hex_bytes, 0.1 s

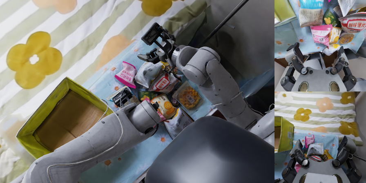R 41 935 352, -64 57 51, 63 1 78, 121. L 28 1040 102, 6 99 16, 76 -15 63, 115. Camera 1179, 0 98 18, 100 0 0

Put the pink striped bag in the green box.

8008008008008008000007DB81482A7F27F27D70D3
